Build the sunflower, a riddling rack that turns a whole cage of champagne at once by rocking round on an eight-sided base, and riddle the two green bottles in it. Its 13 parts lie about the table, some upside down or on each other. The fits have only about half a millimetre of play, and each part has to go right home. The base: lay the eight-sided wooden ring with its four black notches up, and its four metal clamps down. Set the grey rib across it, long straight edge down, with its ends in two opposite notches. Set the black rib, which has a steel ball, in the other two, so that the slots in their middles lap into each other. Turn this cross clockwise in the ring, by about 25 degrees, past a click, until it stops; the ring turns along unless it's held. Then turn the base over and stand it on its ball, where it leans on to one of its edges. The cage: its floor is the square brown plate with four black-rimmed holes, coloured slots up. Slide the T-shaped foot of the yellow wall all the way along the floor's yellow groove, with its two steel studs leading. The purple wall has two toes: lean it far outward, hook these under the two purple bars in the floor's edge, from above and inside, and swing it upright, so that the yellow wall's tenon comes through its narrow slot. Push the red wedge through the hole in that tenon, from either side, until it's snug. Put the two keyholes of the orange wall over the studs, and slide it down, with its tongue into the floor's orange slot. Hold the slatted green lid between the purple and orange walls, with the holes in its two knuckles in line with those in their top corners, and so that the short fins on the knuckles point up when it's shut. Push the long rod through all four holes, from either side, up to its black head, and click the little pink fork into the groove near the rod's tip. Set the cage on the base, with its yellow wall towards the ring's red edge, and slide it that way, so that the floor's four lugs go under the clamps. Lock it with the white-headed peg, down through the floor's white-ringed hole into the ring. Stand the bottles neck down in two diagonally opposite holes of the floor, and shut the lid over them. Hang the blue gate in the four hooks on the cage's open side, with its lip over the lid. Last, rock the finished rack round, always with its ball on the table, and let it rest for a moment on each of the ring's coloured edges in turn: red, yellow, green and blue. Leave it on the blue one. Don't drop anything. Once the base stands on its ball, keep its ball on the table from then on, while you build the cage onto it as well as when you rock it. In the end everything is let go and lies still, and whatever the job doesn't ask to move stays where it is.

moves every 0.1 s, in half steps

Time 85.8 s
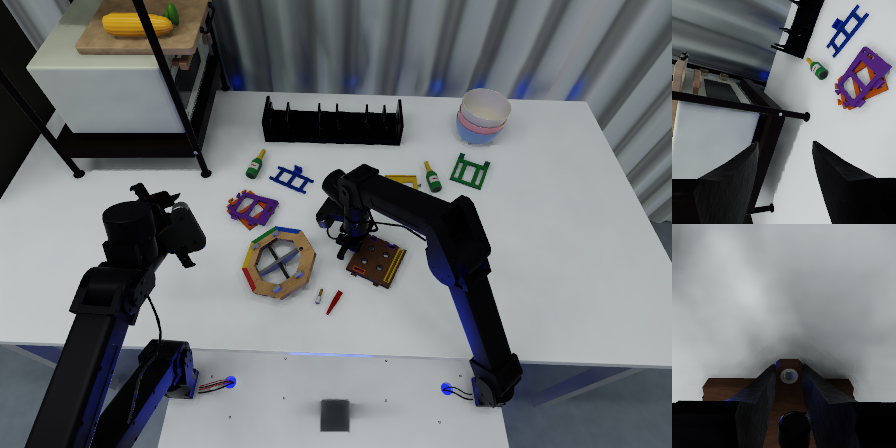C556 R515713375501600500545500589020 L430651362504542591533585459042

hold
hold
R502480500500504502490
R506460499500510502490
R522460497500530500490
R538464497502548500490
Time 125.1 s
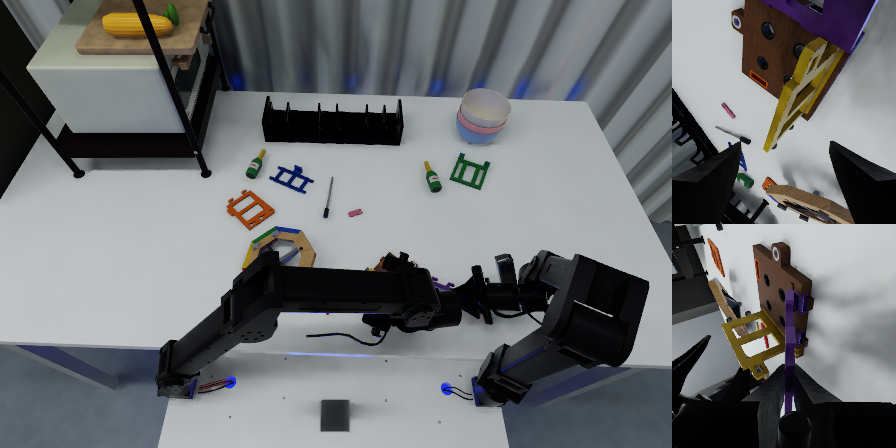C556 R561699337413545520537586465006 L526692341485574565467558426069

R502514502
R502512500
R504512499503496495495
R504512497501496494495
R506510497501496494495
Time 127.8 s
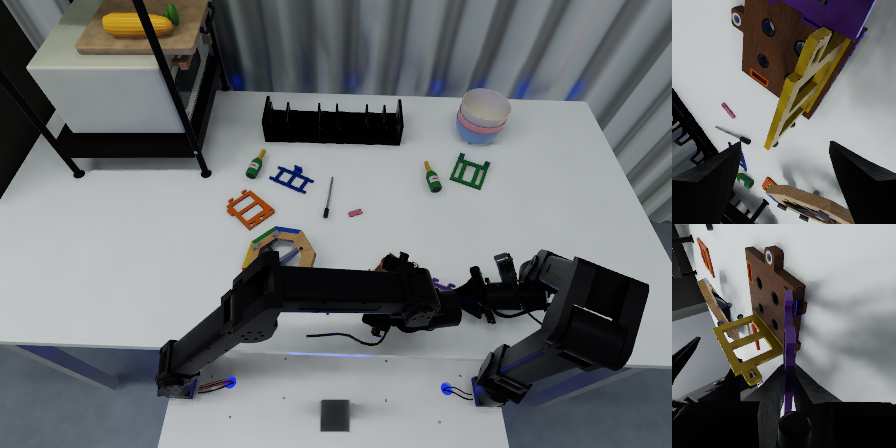C556 R562701337415550518542584466006 L526692341485574565467558426069

R492482503501502510495
R492482503501502510495
R492484503501502510495
R492484503501504508495
R495486505503504508495
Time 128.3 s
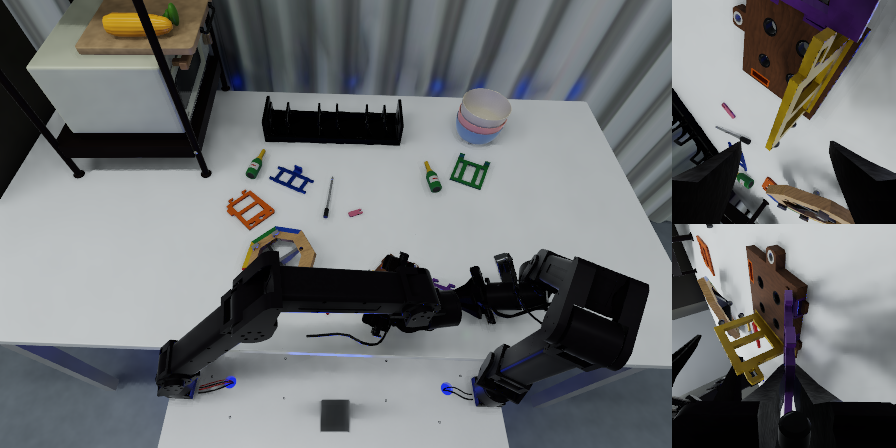C556 R562700336415549518542585466006 L526692341485574565467558426069

R495488505501504508495
R499494504
R500498502
hold
hold
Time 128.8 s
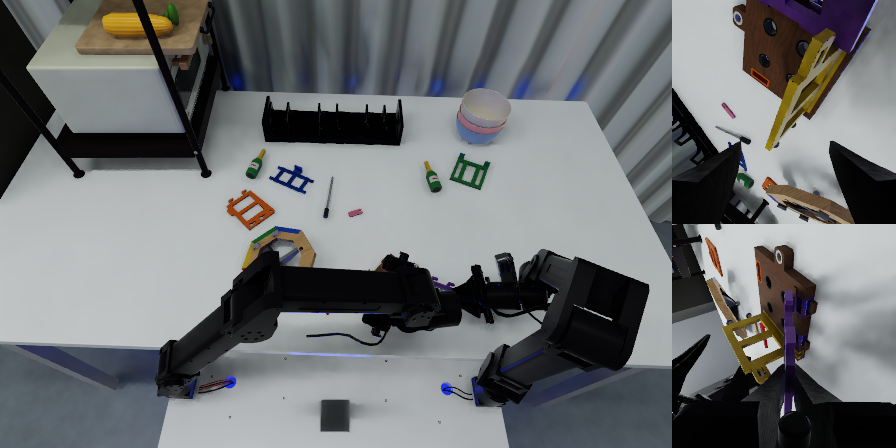C556 R561699337414547519539586466006 L526692341485574565467558426069

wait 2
R502500498
R505500493502498500495
R505502491
R501502494
R501502496
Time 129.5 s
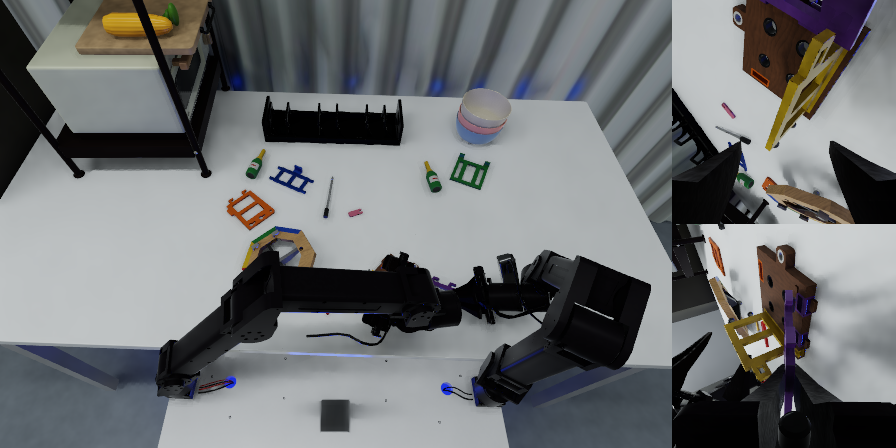C556 R562698336413546520538586467006 L526692341485574565467558426069

R501504496
R501504496
R499504496
R500502498
R500502498
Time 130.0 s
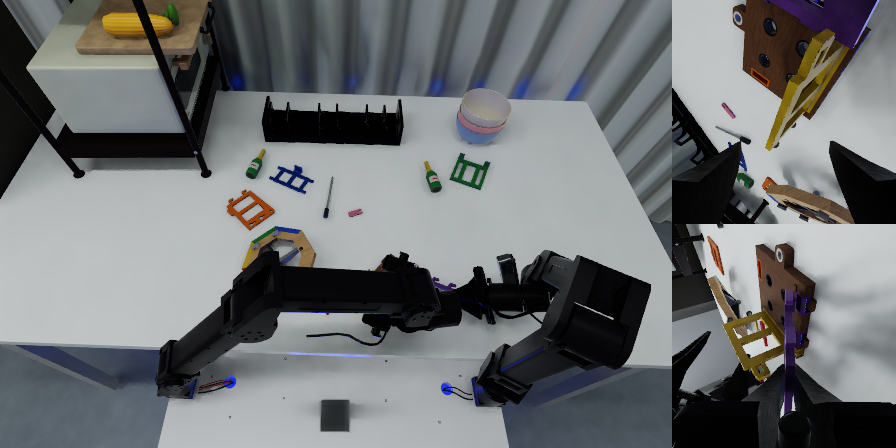C556 R562699336413546519539586467006 L526692341485574565467558426069

hold
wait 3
R502504500502502500495
R502510500
R504512499
R504514501
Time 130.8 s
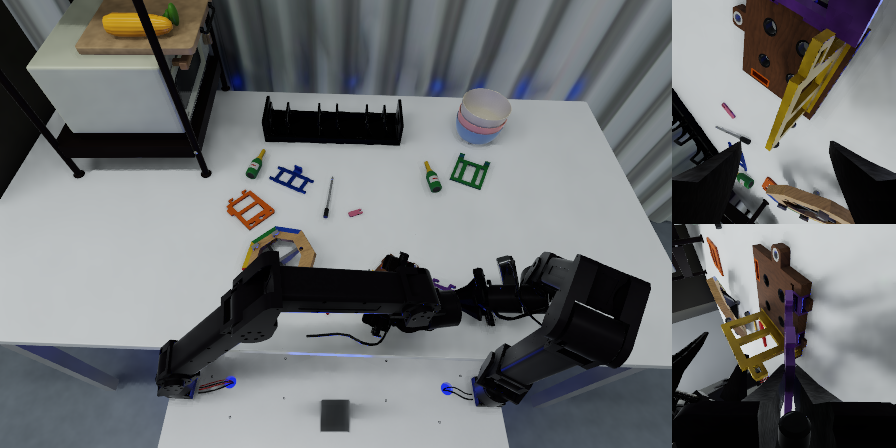C556 R562699336413546520538586466006 L526692341485574565467558426069

R504512501
R504512499
R502508498
hold
hold
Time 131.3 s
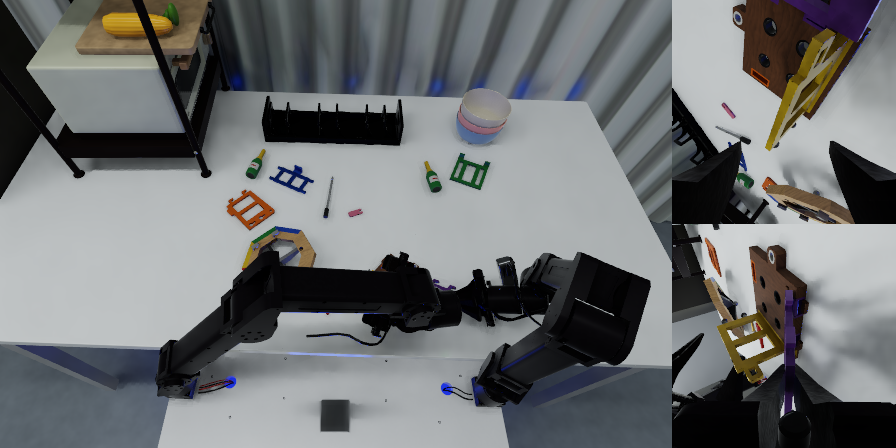C556 R562701336414546520539586467006 L526692341485574565467558426069

hold
R500504500
R498506500
R498504500
hold
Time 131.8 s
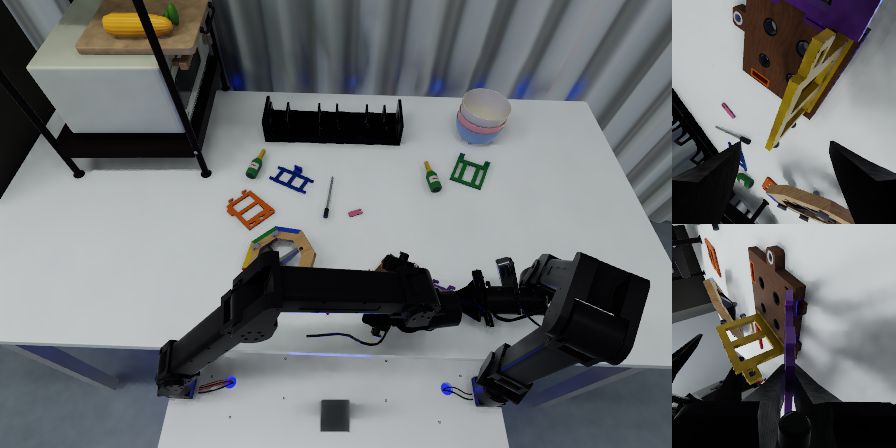C556 R562701336414546520539586467006 L526692341485574565467558426069

hold
hold
R496496503491500491495
R493490505483500482495
R493486507478502475495
R493486509476504475495
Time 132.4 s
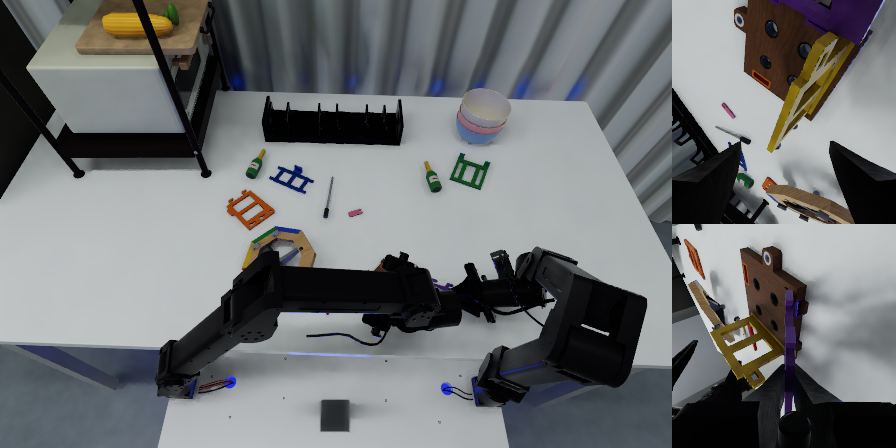C556 R560699337419557516548579461006 L526692341485574565467558426069

R492488511474504473495
R492488511474504473495
R492490511474504473495
R492490511474504473495
R493492511478504475495
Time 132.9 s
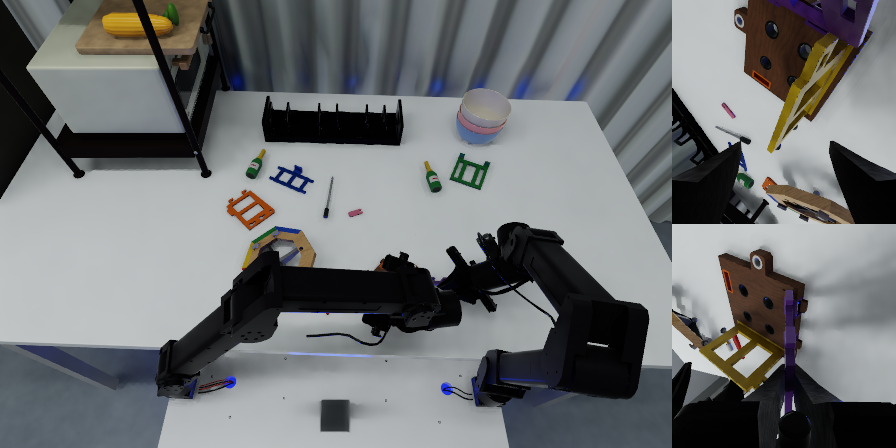C556 R558696339433574504562559448006 L526692341484574565467558426069

R495494511481504477495
R497494508483504480495
R497496508483502480495
R495496509483502480495
R497496508487502482495
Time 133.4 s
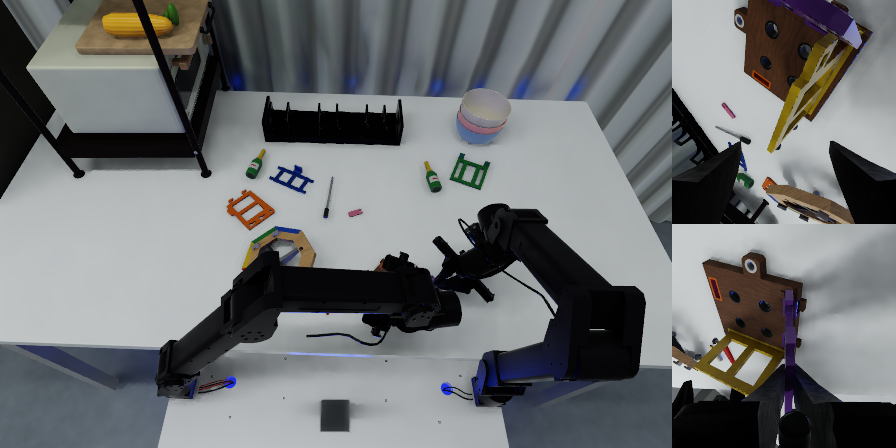C556 R555695341444582494569542441006 L526692341484574565467558426069

R501498506492502489495
R503500504497502494495
R504500501
R504500501
R504500501
R504500501
R504500501
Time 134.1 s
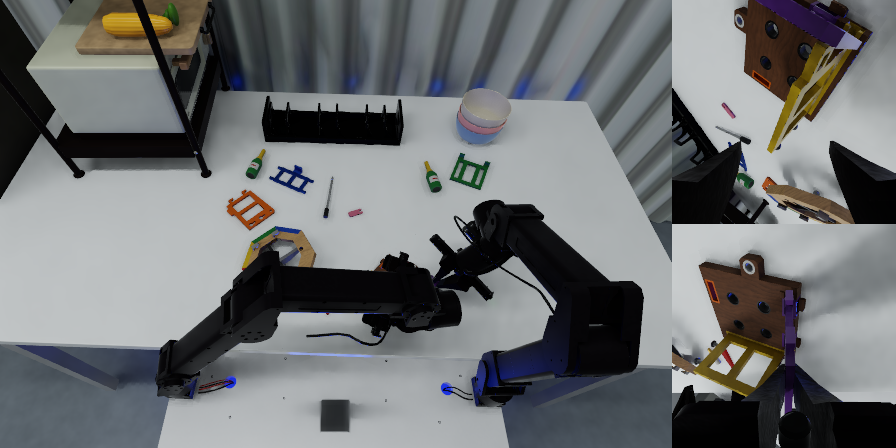C556 R555695341446583492569539439006 L526692341484574565467558426069

R504500501
hold
hold
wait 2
R496500503499502496495
R490500503497502492495
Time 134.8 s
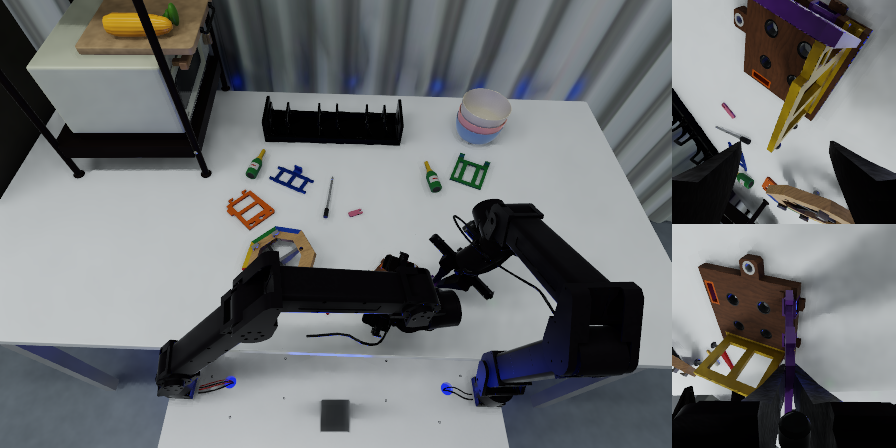C556 R555695341448585492570537439006 L526692341484574565467558426069

R489500508492502487495
R487500510486502486495
R491502505489502492495
R491502505490502489495
R489500508488500488495
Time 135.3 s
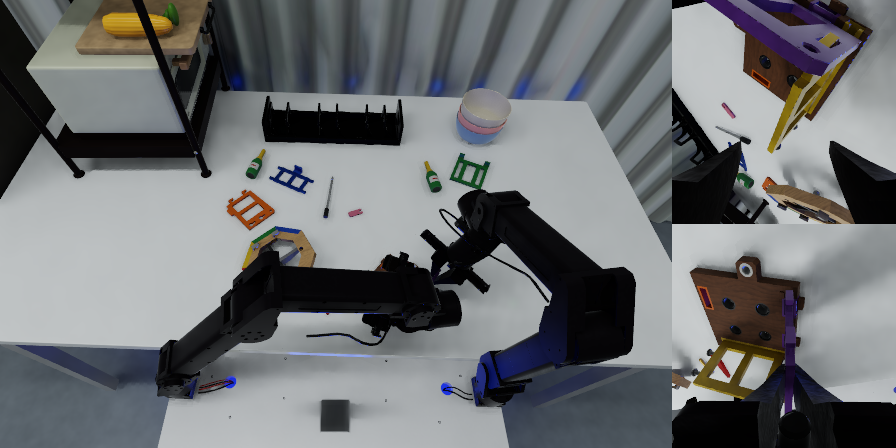C556 R553694343457589485573525436006 L526692341484574565467558426069

R491502507491500491495
R496504503
R498504500
R496504503
R496504503
R496504503
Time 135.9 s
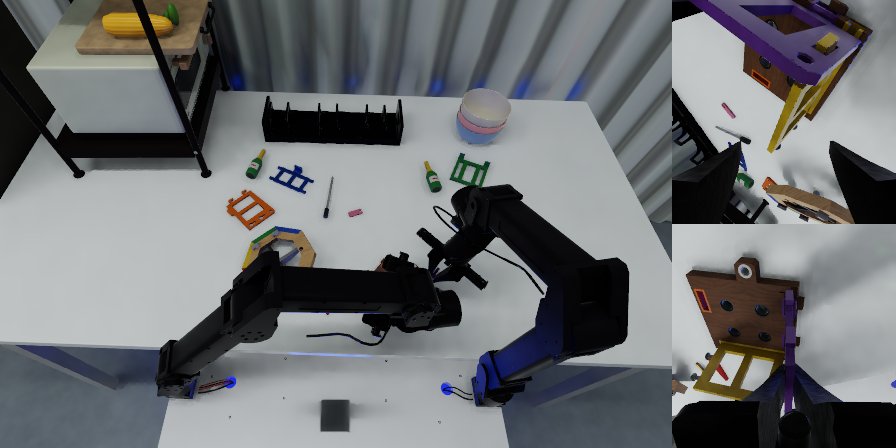C556 R553694343459590482573521435006 L526692341484574565467558426069

hold
hold
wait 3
R494500503495500495495
R491500507488500488495
R489500508484500484495
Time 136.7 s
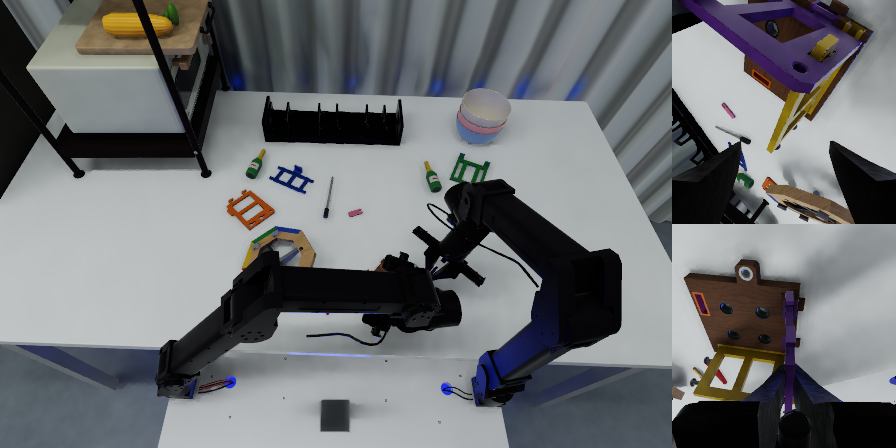C556 R552694344464591478575514435006 L526692341484574565467558426069

R491500507483502482495
R491500507484502484495
R491498507486502484495
R495500505491500491495
hold
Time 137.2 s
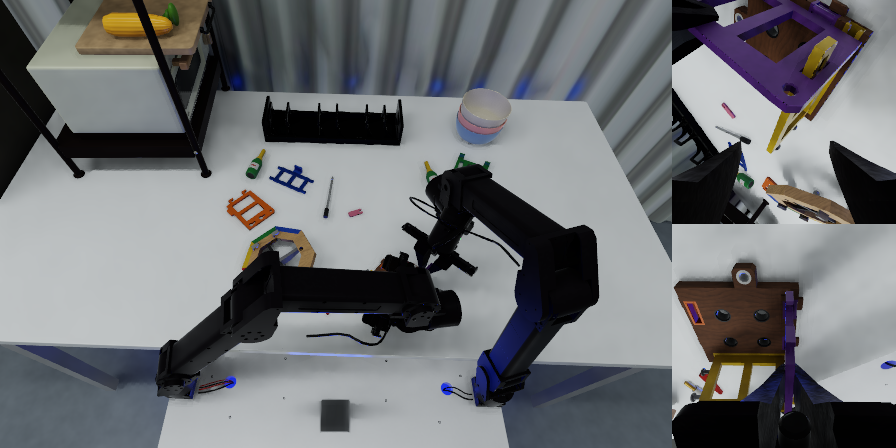C556 R550694346475592469575499434006 L526692341484574565467558426069

hold
hold
hold
L487500506490482487460
L473502510482464476460
L458500514473444463466
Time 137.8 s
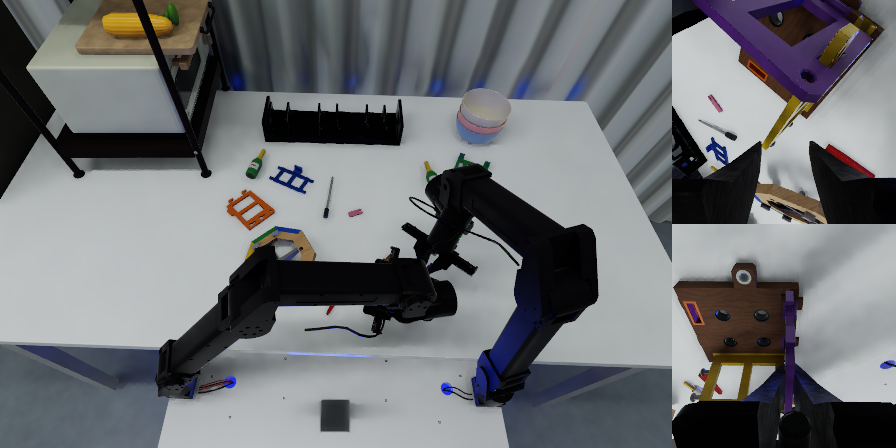C556 R550694346475592469575498434006 L523693343482580558483555419033

L451496513469432456486
L452502505467424454495
L458508500468422456500
L465520495468422458500
L469528494468420460500
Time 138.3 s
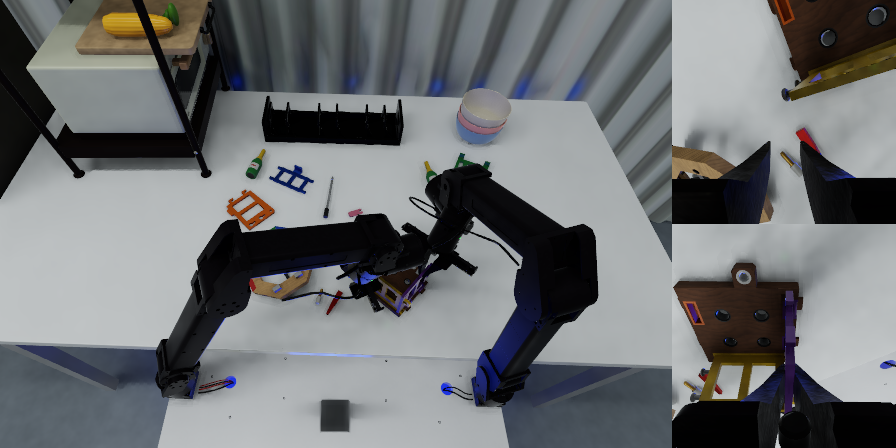C556 R550694346475592469575498434006 L511696345484595526547530417023

L475534493468420460500
L479536491468420462500
L489526492473434469500
L495518493480448475500
L503506493490472483500
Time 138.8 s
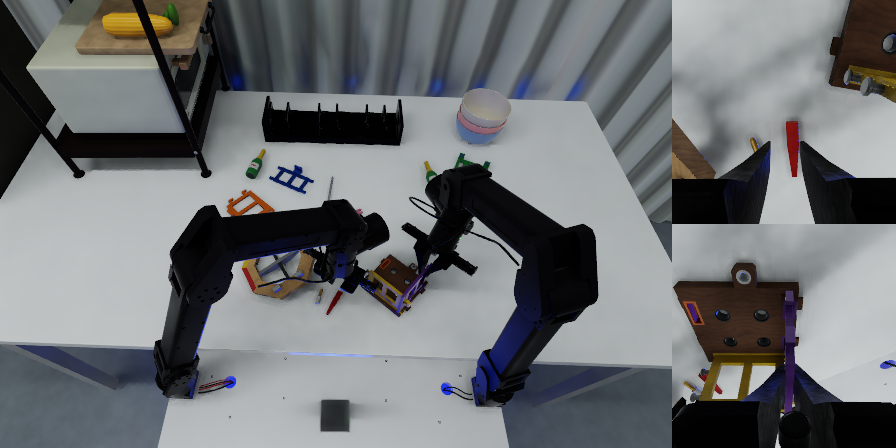C556 R550694346475592469575498434006 L504703344497600500587502450023

L508496497497488490500
L510492501
L506494499
L506494499
L506494499
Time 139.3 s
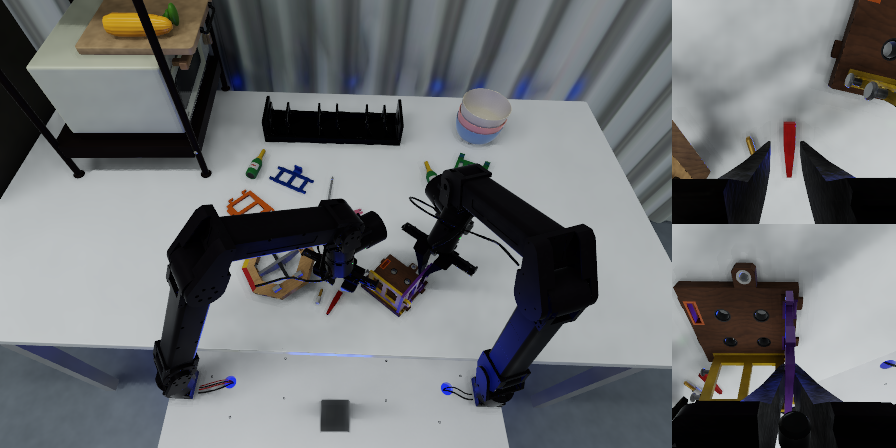C556 R550694346475591469575498434006 L505703344500600499588500453023

L504494499
L502496500
hold
hold
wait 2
L502518498
